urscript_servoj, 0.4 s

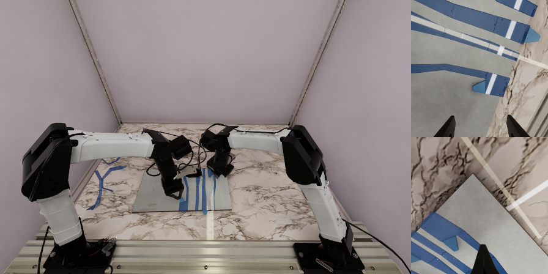R joints 50 130 105 -62 0 90, 294 -59 35, 4 5 -100, -65 -76 -6, 0. L joints -51 105 76 -57 12 19, 194 111 72, -11 -19 -98, -93 -32 16, 56. Camera -160 7 647, 77 -1 -64, 0 -100 2
servoj([0.8714, 2.2682, 1.8389, -1.0834, -0.0039, 1.5722]) # right
rq_move(255) # right
servoj([-0.8934, 1.8319, 1.3279, -1.0015, 0.2100, 0.3371]) # left
rq_move(103) # left

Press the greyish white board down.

servoj([-0.9143, 1.8761, 1.2784, -0.9089, 0.2568, 0.3417]) # left
rq_move(102) # left
